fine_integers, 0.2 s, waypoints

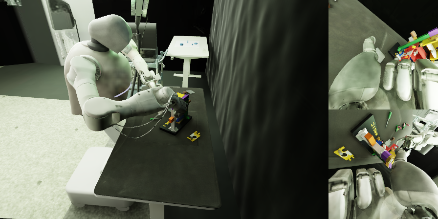R 464 -120 200, -22 54 -82, -95 6 29, 94, tips -67 -41 197, -70 -152 196, -28 -79 96, -7 -84 89, 10 -90 78. L 407 214 121, 98 -5 -20, -9 -98 -17, 92, tips -56 43 197, -57 151 197, -25 77 97, -6 79 93, 13 85 83. Camera 473 -1095 816, -6 84 -53, 100 7 0
46410,-11956,19975,-18404,21386,8511,9363,-6716,-4102,19721,-7017,-15235,19579,-2757,-7950,9619,-709,-8361,8895,999,-9006,7848,40735,21352,12122,-23676,2691,-19327,9203,-5636,4297,19698,-5745,15106,19701,-2549,7700,9701,-614,7864,9273,1296,8471,8349

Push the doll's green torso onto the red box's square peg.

46421,-11958,19962,-18404,21378,8516,9495,-6697,-4190,19742,-6983,-15178,19596,-2757,-7950,9618,-714,-8367,8888,999,-9006,7848,40232,21442,12231,-23649,2686,-19346,9458,-5627,4330,19705,-5710,15027,19717,-2552,7705,9696,-611,7859,9279,1286,8487,8334
